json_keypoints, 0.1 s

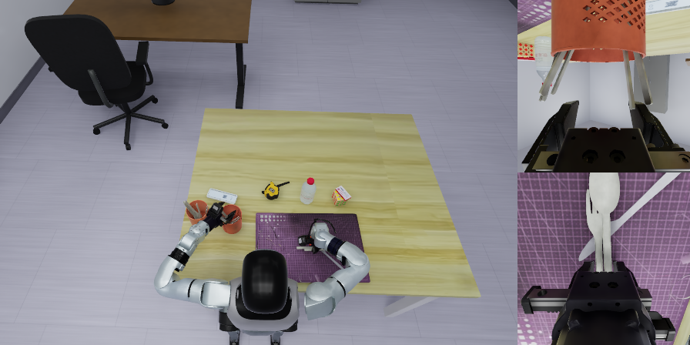R 267 -184 22, 0 0 -100, -100 -9 0, 24. L 347 173 160, 81 -50 -32, 52 85 0, 55. Camera -184 20 1184, 57 4 -82, 9 -100 1
{"right": {"points": [267.1, -183.7, 141.6, 289.4, -181.7, 21.7, 245.6, -185.8, 21.5]}, "left": {"points": [250.0, 232.4, 197.9, 366.5, 204.8, 159.5, 327.0, 140.6, 159.8]}}

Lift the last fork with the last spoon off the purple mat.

{"right": {"points": [264.0, -184.2, 133.6, 286.8, -182.1, 13.6, 241.9, -186.4, 13.5]}, "left": {"points": [250.0, 232.6, 198.2, 366.7, 205.4, 159.9, 326.9, 140.6, 160.0]}}
